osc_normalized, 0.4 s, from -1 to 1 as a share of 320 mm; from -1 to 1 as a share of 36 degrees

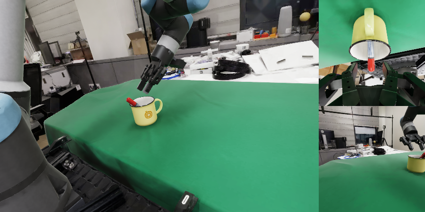R 428 43 134, -65 30 -70, -43 -90 1, 48. Camera -12 -392 314, 70 60 -39, 59 -79 -17

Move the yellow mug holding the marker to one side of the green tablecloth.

[0.171, -0.080, -0.035, 0.026, 0.029, 0.001, -0.13]
